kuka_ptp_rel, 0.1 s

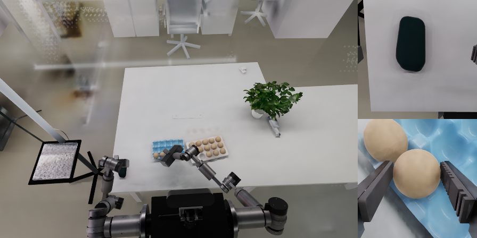R joints 144 -110 -128 -47 25 61 -8, 490 124 53, 42 49 -76, 75 -66 0, 38. L joints -109 -83 108 -133 -10 134 -23, 388 400 143, 28 1 -96, -1 -100 -1, 92. Camera -96 46 1393, 55 -3 -83, -6 -100 0

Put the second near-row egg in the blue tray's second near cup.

R: PTP_REL {A1 -0.05, A2 0.03, A3 -0.04, A4 0.12, A5 -0.01, A6 -0.24, A7 -0.02}
R: GRIP(35.8)
